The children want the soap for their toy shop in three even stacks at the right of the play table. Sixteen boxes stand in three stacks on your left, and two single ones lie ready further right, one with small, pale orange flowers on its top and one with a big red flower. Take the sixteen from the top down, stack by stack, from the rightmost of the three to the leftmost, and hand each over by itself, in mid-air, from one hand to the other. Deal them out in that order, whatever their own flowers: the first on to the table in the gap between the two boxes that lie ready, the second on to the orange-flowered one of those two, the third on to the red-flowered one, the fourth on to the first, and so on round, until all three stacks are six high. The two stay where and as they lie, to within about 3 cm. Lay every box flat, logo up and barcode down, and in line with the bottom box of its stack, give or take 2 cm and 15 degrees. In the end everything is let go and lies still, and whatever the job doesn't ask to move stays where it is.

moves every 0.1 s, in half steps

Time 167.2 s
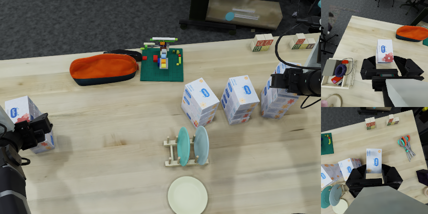C560 R594656359507585553599499488064 L405655328474565571594500534070

R498508498498500502532 L498496502502500500461
R500504500498500500520 L500498500500500500483
R500504500 L500498500500500500489
L500498500500500500489
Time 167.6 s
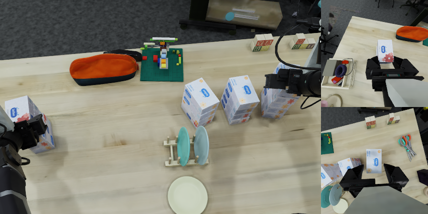C560 R594657359506585552599500488090 L405655328474565572594500534054

L500498500500500500489
R500492496 L504488498
R499482492 L510478497
R498458480 L539458496500510500490
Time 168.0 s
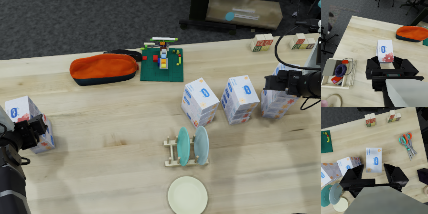C560 R594658357506587549599500488090 L406655327475566571594499534054

R497428475 L567440494500518500490
R497392475512500499500 L593430498504534502490
R497366477518500498500 L604422506507548505490
R487364472520500498494 L609416512511560507490
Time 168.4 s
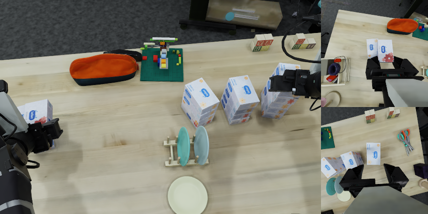C560 R593649350506588546599500488089 L420653324489572568598496520054

R479374469518500498494 L615410515515566510490
R456402465514488500500 L619410518517570510490
R432424464514476500500 L623414514519572510490
R416444462516454500500 L625420514519572508490
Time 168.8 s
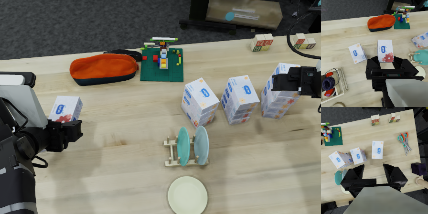C560 R586637344502587549600500496085 L439647325512573567599494488054

R408456461516436502500 L626426510517572508490
R400472456514422502500 L626428508517570506490
R393492454508414501500 L624434510518570504490
R387504453506408503500 L624444508516568504490
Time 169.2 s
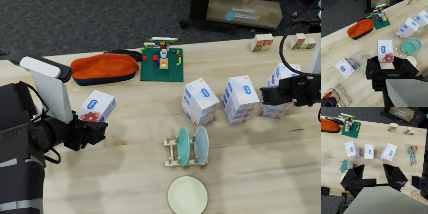C560 R572634339483584552595500531085 L459642325534573559589495455054

R387506453508406503500 L624450506514568502490
R385506451509406505500 L624450504512568501490
R383506450509404507500 L624452504512568499490
R385510453507406507500 L624454504514566500490
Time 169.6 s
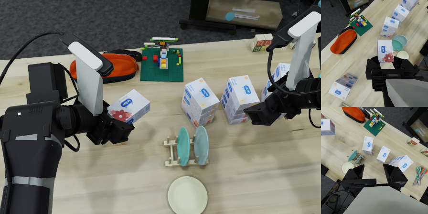C560 R556636333460582540572501569085 L479640326551575543569495428054

R384516457505406509500 L625456502514566498490
R387512463505406509500 L621458500513566495490
R391502465509406511500 L619462499511566495490
R402484477515406514500 L603464500513566495490
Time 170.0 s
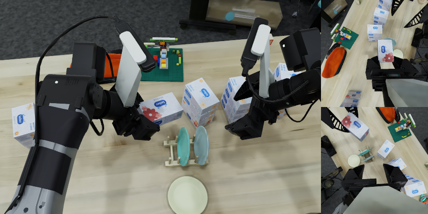C560 R540642327446583514534507594085 L497639326561576523542494409054

R414474480516408518500 L591466498513566493490
R435470489516424518500 L566466502515554492490
R448472494516438518500 L552466502515544490490
R464470496515460514500 L532466500515530490490
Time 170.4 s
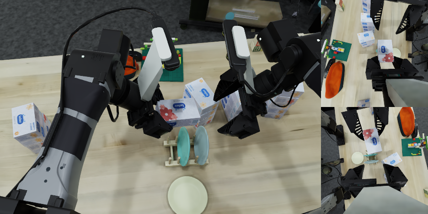C560 R532642325440580494499506600085 L506639326563577508519494402054

R474472497515474512500 L524466501514520487490
R480476496511486511500 L518466500512512487490
R485478494507490509500 L518468500509510489490
R487480494503494508500 L516470500507508489490
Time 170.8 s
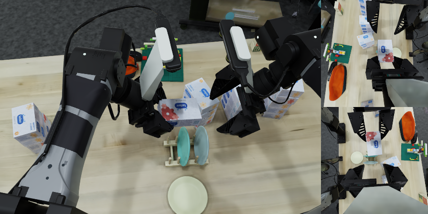C560 R531641325439579493493503600085 L507638326564576507515497401054

R487480494503494506500 L516470500507508489490
R488482497503496506500 L514476498505506491490
R492488497 L510484497503504494490
R496494498 L506492497
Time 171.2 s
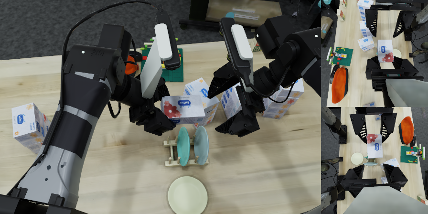C560 R529639325437577493490501600085 L509635326567574507512499401054

R498496500 L502496498
hold
hold
hold
R488498501500498498500
